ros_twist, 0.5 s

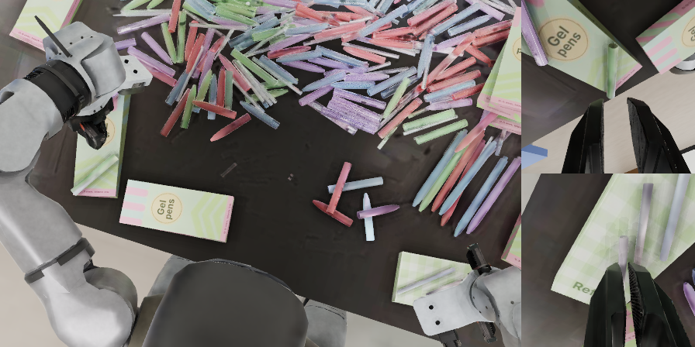R 166 -280 43, 5 -4 -100, 77 64 1, 5. L 199 265 100, -37 -3 -93, -48 -85 22, 16. Camera 92 -3 951, 15 5 -99, 32 -95 0

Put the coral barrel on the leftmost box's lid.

right_twist: {linear: {x: -0.001, y: 0.001, z: 0.001}, angular: {x: 0.01, y: 0.00, z: 0.01}}
right_gripper: {position: 0.020}
left_twist: {linear: {x: 0.000, y: 0.000, z: 0.000}, angular: {x: 0.00, y: 0.00, z: 0.00}}
left_gripper: {position: 0.016}
